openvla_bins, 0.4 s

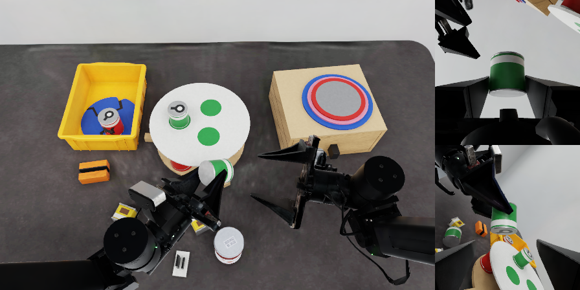R 76 54 593, -99 -16 6, 14 -95 -27, 71. L -8 48 593, 62 -72 33, -66 -24 71, 43. Camera 734, -1 -51 -86

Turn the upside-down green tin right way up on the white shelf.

117 127 129 124 124 125 208 128 128 128 128 128 128 0
